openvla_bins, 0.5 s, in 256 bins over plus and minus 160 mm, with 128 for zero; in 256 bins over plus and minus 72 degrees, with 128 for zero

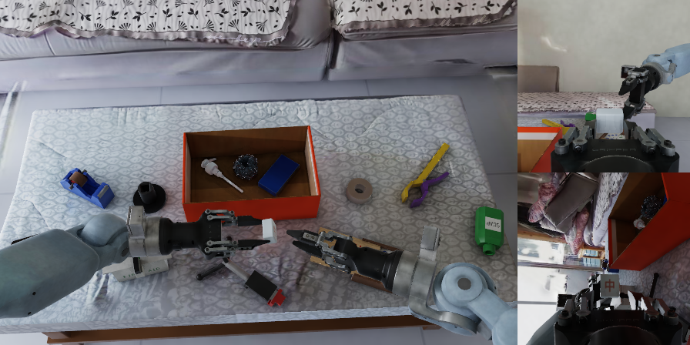R 67 121 858, -88 -23 42, 26 49 83, 50. L 9 111 879, 100 -4 3, 5 85 -53, 38. Camera 967, 0 -52 -85

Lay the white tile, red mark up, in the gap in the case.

105 121 140 127 128 128 114 128 127 128 128 128 128 0
